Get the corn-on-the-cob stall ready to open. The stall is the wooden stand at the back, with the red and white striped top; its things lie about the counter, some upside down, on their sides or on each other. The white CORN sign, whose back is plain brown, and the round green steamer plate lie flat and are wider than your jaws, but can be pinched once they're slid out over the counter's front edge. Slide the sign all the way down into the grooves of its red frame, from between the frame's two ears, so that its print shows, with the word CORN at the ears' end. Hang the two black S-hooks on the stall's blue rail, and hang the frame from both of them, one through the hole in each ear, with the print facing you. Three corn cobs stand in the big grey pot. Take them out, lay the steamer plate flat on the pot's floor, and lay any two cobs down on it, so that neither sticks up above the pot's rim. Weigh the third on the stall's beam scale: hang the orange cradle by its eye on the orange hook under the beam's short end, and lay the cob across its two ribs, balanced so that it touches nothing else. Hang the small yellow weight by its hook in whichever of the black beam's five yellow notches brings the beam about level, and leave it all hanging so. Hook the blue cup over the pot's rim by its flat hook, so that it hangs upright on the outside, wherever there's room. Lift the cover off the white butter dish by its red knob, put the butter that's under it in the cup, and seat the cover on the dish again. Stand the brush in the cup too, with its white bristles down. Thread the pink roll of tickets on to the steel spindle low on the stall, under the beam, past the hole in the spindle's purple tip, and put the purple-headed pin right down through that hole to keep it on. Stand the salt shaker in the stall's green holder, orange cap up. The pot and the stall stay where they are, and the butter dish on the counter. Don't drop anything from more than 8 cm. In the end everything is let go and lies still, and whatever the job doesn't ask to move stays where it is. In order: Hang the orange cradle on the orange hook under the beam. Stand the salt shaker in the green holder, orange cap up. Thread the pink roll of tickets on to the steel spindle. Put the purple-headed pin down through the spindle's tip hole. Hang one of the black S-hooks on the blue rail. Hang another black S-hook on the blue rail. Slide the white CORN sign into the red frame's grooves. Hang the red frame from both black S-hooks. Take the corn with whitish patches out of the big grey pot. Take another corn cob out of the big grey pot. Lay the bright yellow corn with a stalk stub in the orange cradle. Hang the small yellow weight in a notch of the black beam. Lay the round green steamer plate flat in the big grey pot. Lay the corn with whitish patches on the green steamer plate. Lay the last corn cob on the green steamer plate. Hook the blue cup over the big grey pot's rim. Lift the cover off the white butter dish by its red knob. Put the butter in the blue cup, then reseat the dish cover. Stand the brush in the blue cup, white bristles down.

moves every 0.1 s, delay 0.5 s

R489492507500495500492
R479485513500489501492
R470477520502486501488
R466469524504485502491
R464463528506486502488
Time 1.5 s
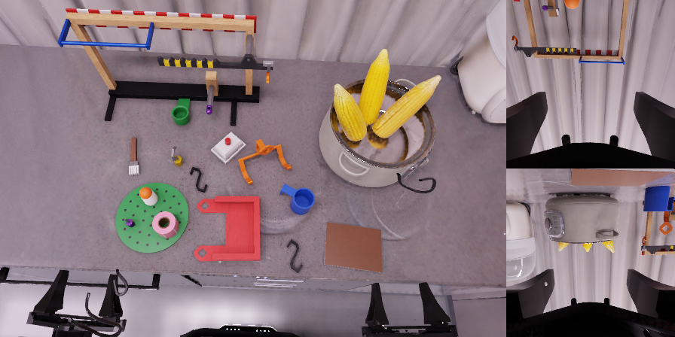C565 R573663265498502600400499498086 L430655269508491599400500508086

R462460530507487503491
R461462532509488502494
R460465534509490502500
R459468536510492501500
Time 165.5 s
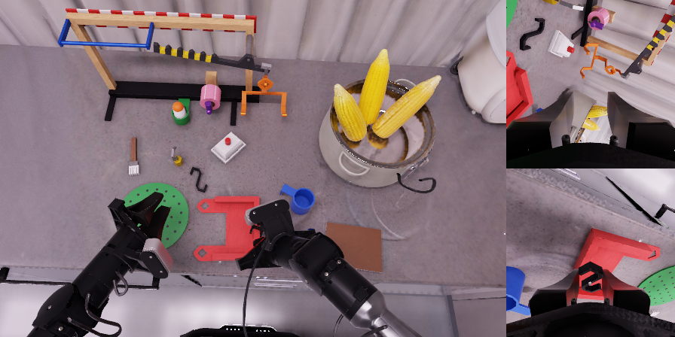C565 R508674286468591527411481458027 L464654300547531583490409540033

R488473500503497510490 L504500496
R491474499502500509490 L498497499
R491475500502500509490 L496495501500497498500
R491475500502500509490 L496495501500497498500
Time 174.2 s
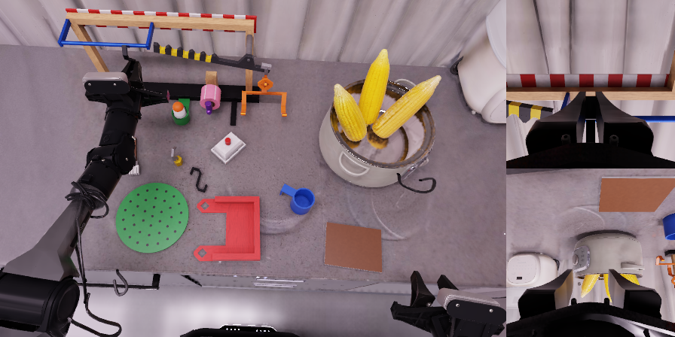C565 R582652267511555583401500513041 L441637375502501600400499502009

L501493498
hold
L501502500
L501502500
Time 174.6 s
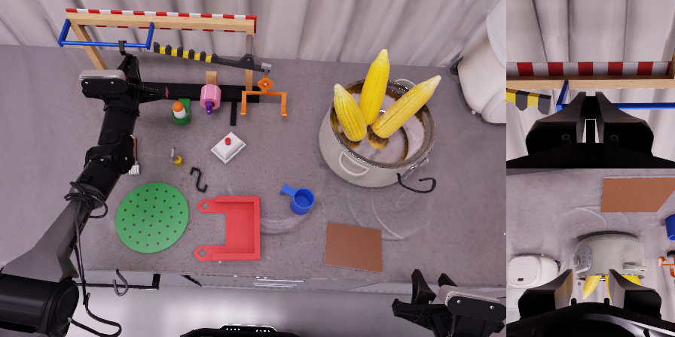C565 R583653267511555582401500514041 L441632374502495600400499502009

L501502500
L501502500
L501502500
hold
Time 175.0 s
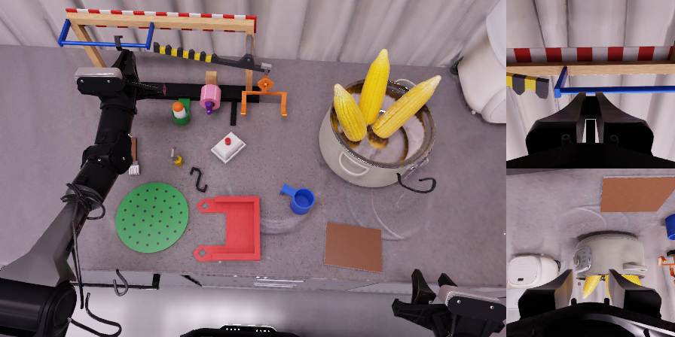C565 R583653267511555582401500514041 L441628373502492600400498502009

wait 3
L501510503497500499492
L502518505495501499492
L502520507495501499492
L502521510494501499492
L501517513495500499492
L500511515496500499492
L500507511
L499506507
L499506504
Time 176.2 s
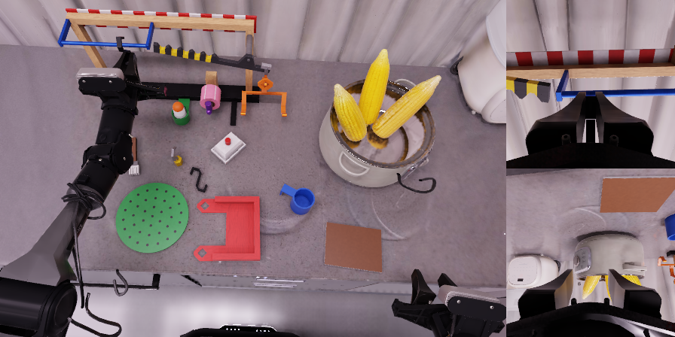C565 R583653267511556582401500514041 L441630374502493600400497502009

L499506503
L498507503
L499507503
L499506502
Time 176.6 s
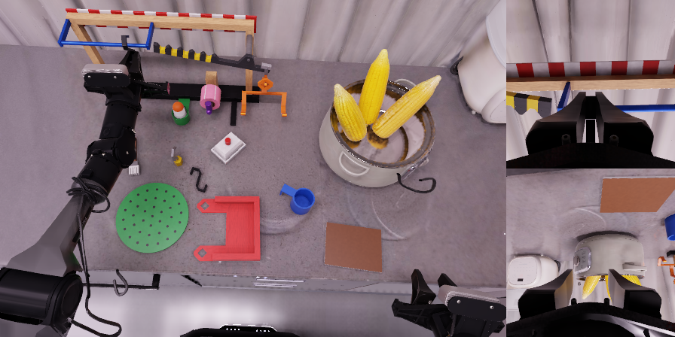C565 R583653267511556582401500514041 L442632377503496600400497502009

L499503501
hold
hold
hold
hold
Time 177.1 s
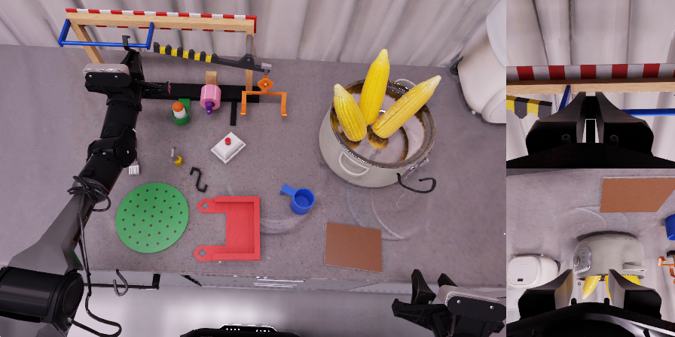C565 R583653267511556582401500514041 L442633378503497600400497503009

hold
L499502502501500501492
L499505504
L499505504
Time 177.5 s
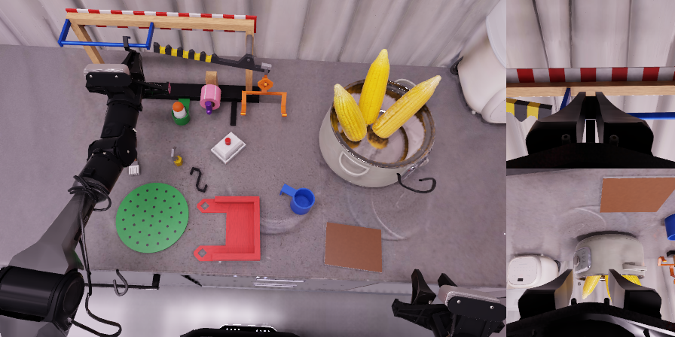C565 R583653267511556582401500514041 L442634378503497600400498502009

L499503503502500500492
L499499502503500500492
L499496501504500500492
L499495500503500500492
L499495500503499500492
L499495500
L498495500
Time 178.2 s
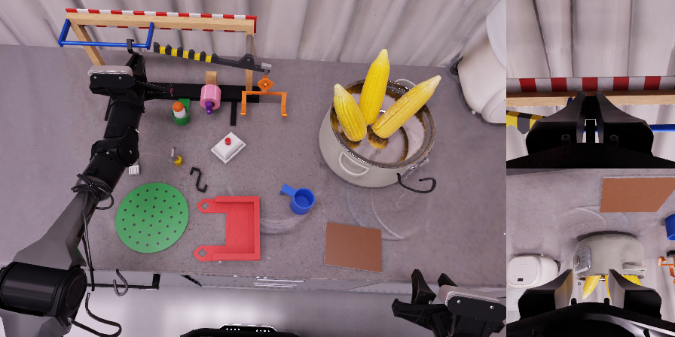C565 R583653267511556582401500514041 L443637379503499600400497503009

L498496500
L499499502
L500503504
L500505504
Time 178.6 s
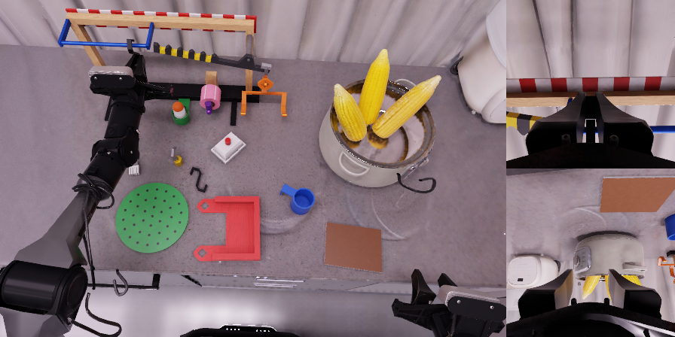C565 R583653267511556582401500514041 L443637379503498600400497503009

L500507504
L500507505
L500505505
L501505503
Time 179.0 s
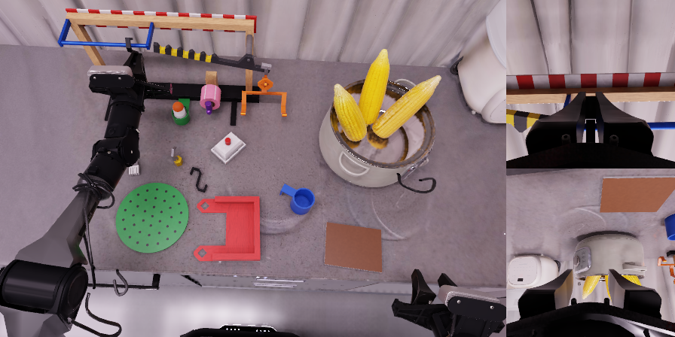C565 R583653267511556582401500514041 L442636380503496600400497502009

L501506502
L501505501
L500503501
L501502500
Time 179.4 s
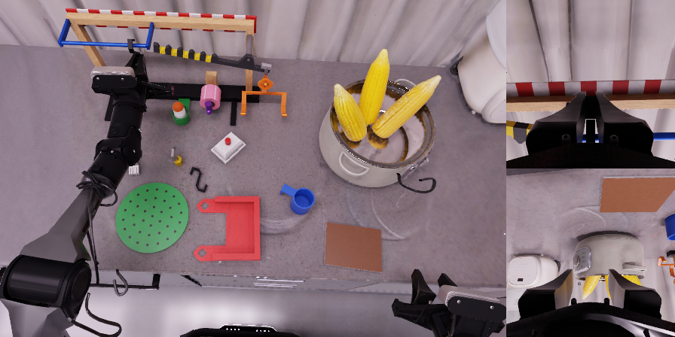C565 R583653267511556582401500514041 L443639381502496600400497502009

hold
hold
hold
R496490514497496501500 L500501499500501500516
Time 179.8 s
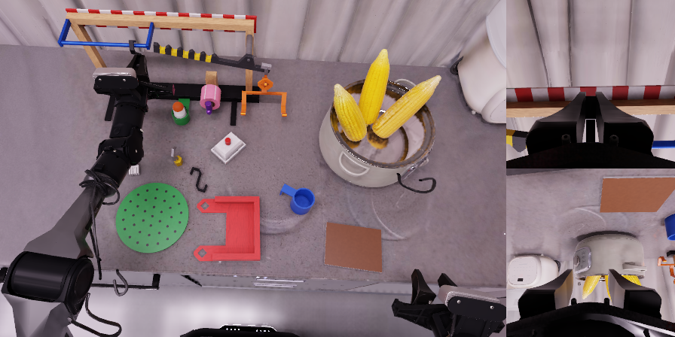C565 R583653267511556582401500514041 L442640382502496600400498502009

R492480529495492503500 L500501499500501500516
R484473546493489503500 L500501500500500500512
R478472556492488502500 L500502500
R469477559493488501505 L500503491
R464480559494489501505 L500504483
R457485555496489500500 L499503475
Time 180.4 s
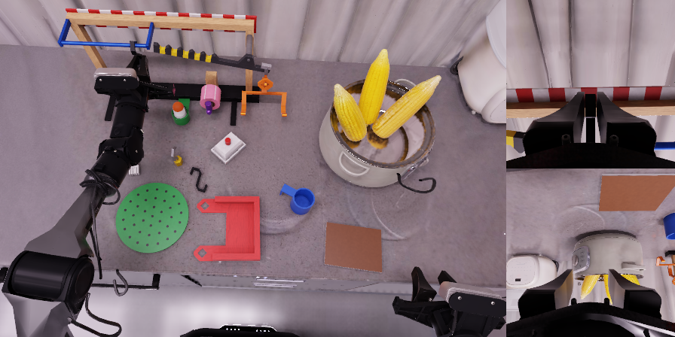C565 R582651270508557582401499511041 L443640382503495600400497502017

R453488552497490499500 L500498470500500500500
R448492546498490498500 L500494469499501499500
R445493542499491497500 L500494470498502500500
R442495536500492497505 L496489462494502499500
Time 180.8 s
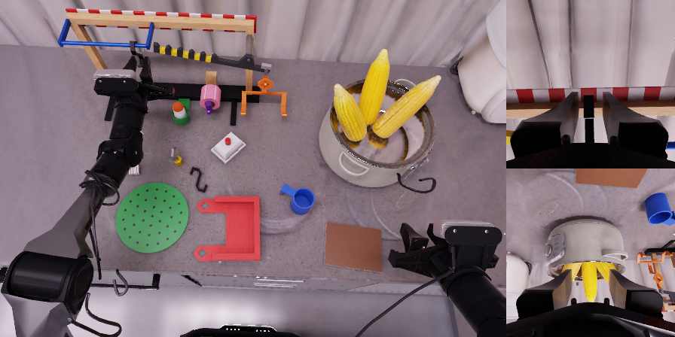C565 R575642289494565576400495497045 L442642381502496600400497502024

R439496531501492498505 L490486454489502499500
R438497525502492498500 L486488443484502499500
R437497520503492498500 L482494436481501499500
R436497514504493498500 L483506432479501499500
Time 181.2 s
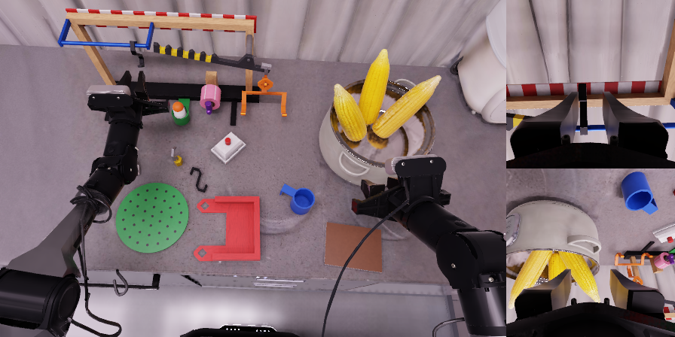C565 R558642310484571569401493484046 L440642372502498600400497501024

R436496510504493498500 L485515431478501499500
R436496505505493498500 L487525431478500499500
R437495501506493498500 L488531432477499499500
R438497496506494498500 L490538433477499499500
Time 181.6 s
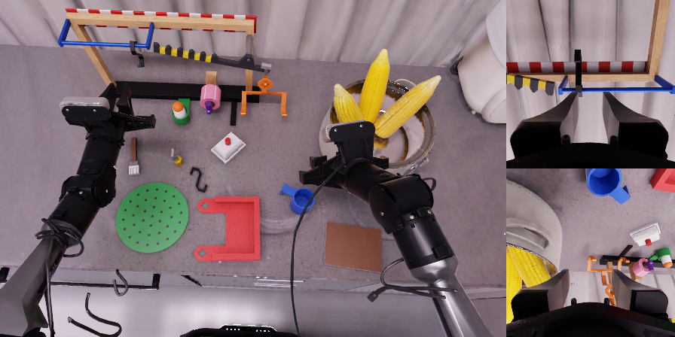C565 R536648324478574563403492475050 L437633355503506600400498504024

R440497493506494499500 L490542435477498499500
R443497489506494499500 L492548436477497499500
R446495487507494500500 L493551437477497498500
R454490486507495500500 L493550439479496498500
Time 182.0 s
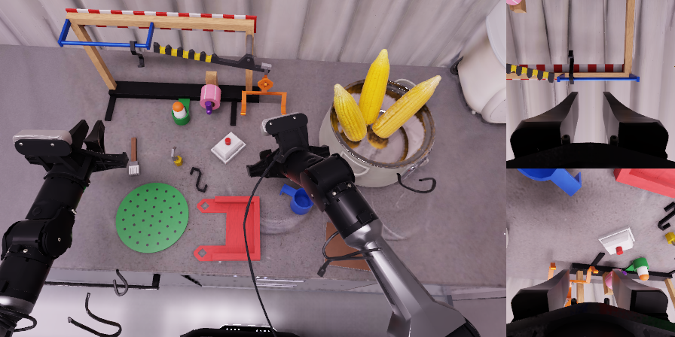C565 R512658330474577558406493467050 L430630330503523597400499504024

R461485486508496501500 L494547440480496498500
R471476488509497501500 L497542447483497498500
R480470491509498502500 L497539454485497498500
R491460496509499502500 L499536466486497498500
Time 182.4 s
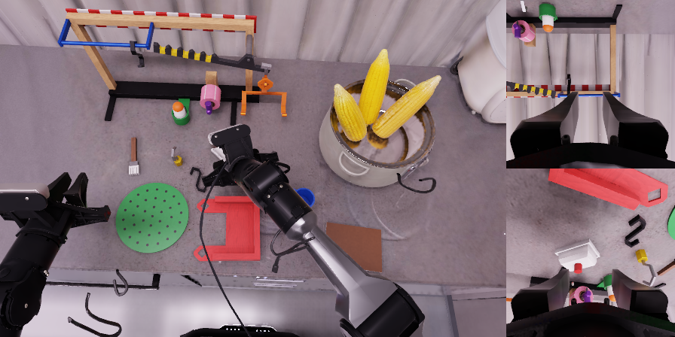C565 R489671329471579554409495459050 L425636306500538593400498501024

R499454499509499503500 L500534475487498498500
R504450501510500503500 L501529488488499497500
R507449500510500502500 L501526499488500498500
R506450500509500503500 L502524505488501497500
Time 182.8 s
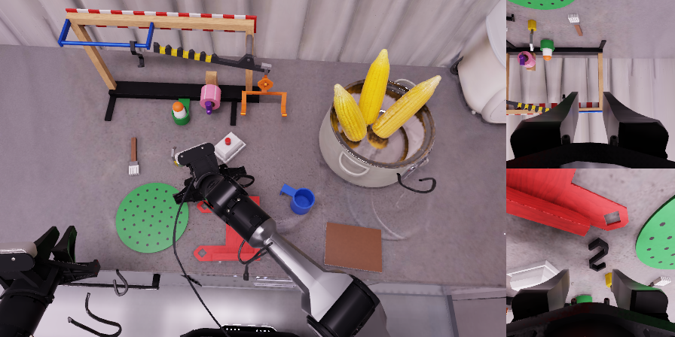C565 R474683325471581551411496454050 L422642284496546589400497496024

R506450500509500503500 L502523506488501497500
R505453499508500503500 L502523506488501497500
R504461499506500503500 L503523506488501497500
R503474499504500502500 L502520507490501498500
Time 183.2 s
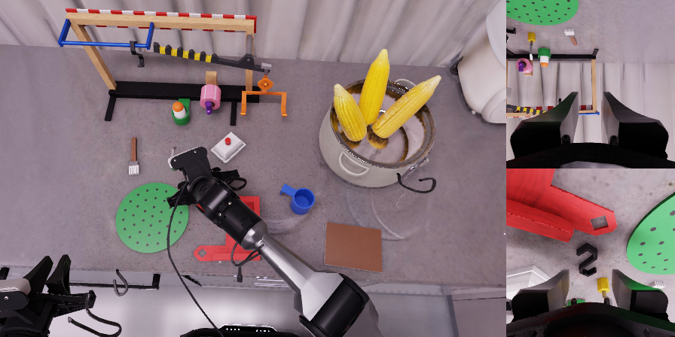C565 R471684324470581550411496454050 L421645274492546588400497493024

R502486499 L501516506492500498500
R500494499 L500510504495500499500
L500506502
L500503501
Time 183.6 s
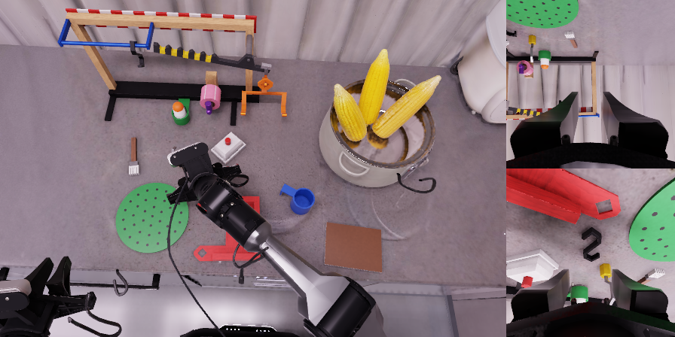C565 R472677325470578555411498454050 L421646274493548587400497493024

hold
hold
hold
hold
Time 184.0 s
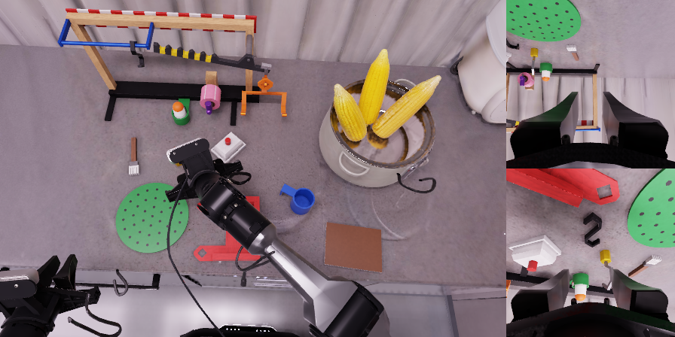C565 R473672325469576557411498454050 L421650275494554584400498494024

R499516501499500499500
R498529502498500498500
R497528503
R496530503498499499500
R495527503499499499500
R495525503499499499500
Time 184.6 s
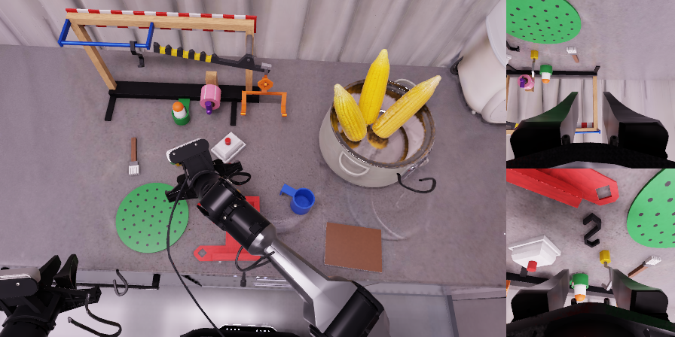C565 R473672325469576557411498454050 L421651275494555583400498494024

R496522502
R497516502
R497513502
R497511502
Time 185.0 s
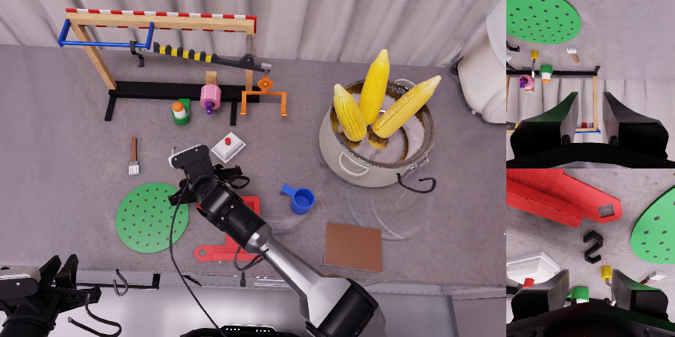C565 R472681325471578555411499453050 L421651275494555583400498494024

R497512501
R498513501499500500500
R498511501
R498510501
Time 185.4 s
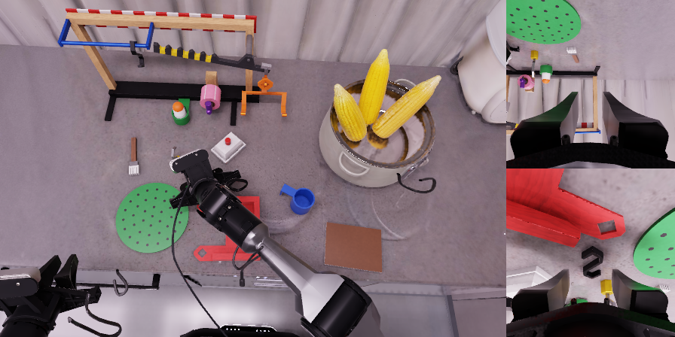C565 R472686325471579554412500453050 L421651275494555583400498494024

R497509501
R497506501
R498505501
R499504500
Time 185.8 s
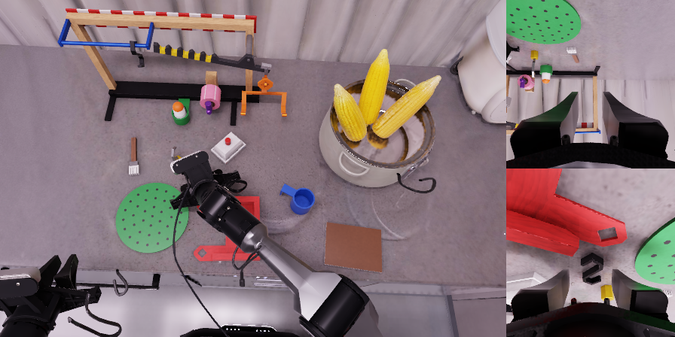C565 R472689326471579554411500453050 L421651275494555583400498494024

R499503500
R498503500
R498502501
R498502501500500500460
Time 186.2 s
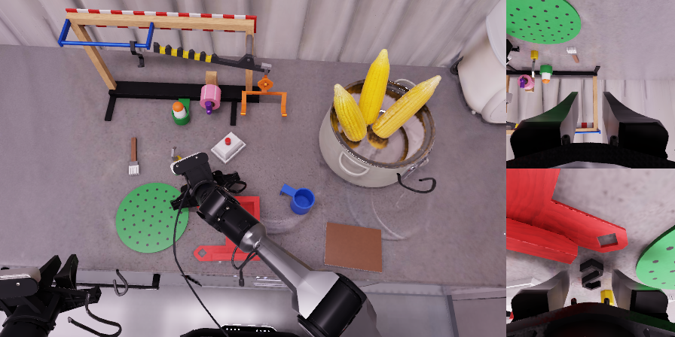C565 R472691326472580553411500453050 L421651275494555583400498494024

R499501500500500500460
R499499500500500500465
R500500500500500500475
R500500500500500500475
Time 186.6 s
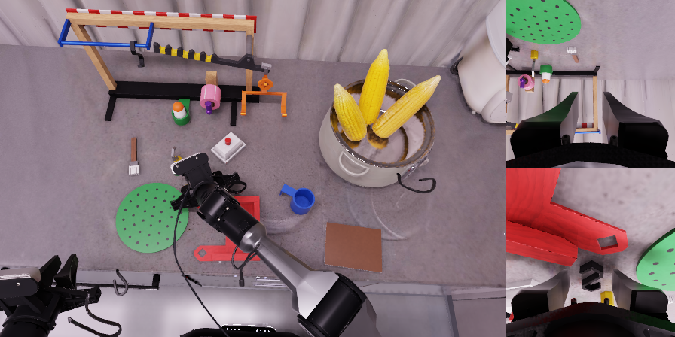C565 R472692326472580553412500453050 L421651275494555583400498494024

R500500500500500500475
hold
hold
hold
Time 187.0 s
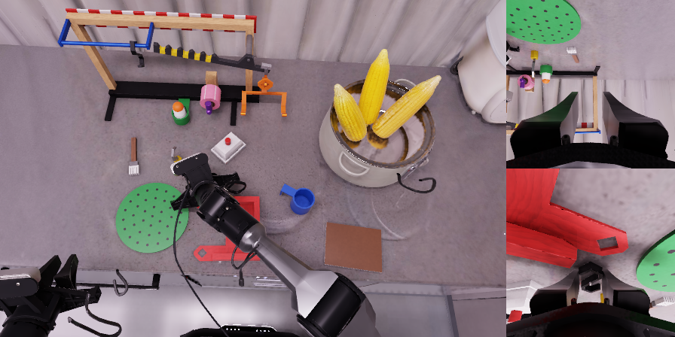C565 R471692326472580553412500453026 L421651275494555583400498494024

hold
R500496500 L495496514502505513500
R500491500 L491492529505510526500
R502478499 L496486542509517536505
R503467498 L504482548511521541505
R509463487496495499490 L520481547513526541500
R515462477493492499490 L531481544513528539500
R526465463487488501490 L544484536513531536505
R537471454483487503490 L553487530513533534505
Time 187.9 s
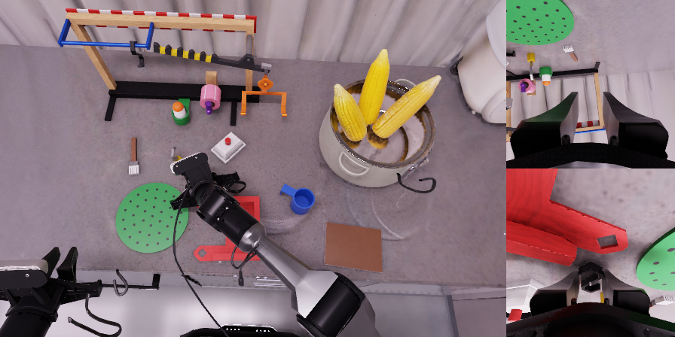C565 R471691326472580553411500454026 L420650282491551586402478503026

R541477448480488506490 L560494521513535531500
R539480444479489509490 L565497514513535529500
R531480447482490511490 L568502505512536526500
R525479450485491512490 L569506498511536524500
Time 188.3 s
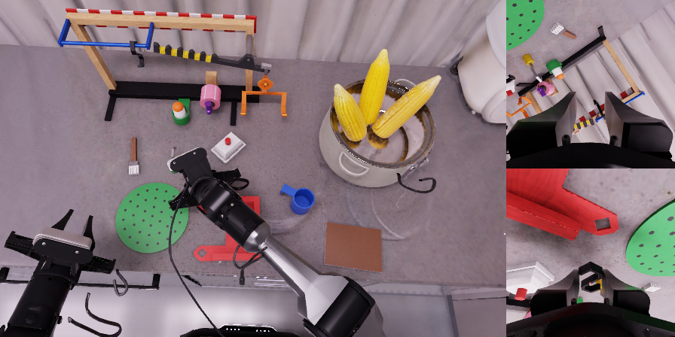C565 R473681321469582548414498449026 L427648295498539592421443523029

R518481457488493512490 L567511489509536521500
R513484463489494511490 L564514482508535519500
R507491472491495509490 L555515478505531514500
R503497479492497506490 L546514478504526510500
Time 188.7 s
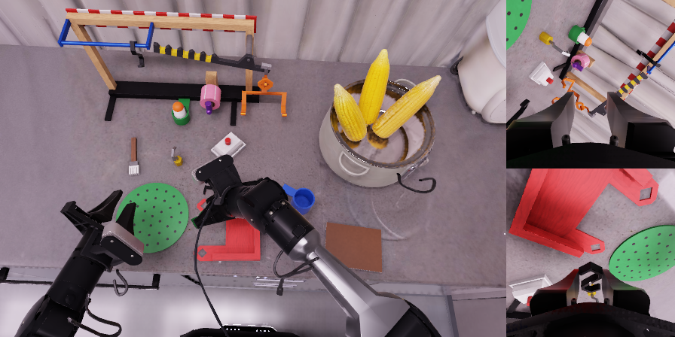C565 R486671306459587528422482440026 L447650302525532592460417539032

R500503486492498504490 L533510482502519506500
R498506490493499503490 L524507485502514504500
R497507492493499502490 L511501492501507502500
R496508493493499502490 L501496498
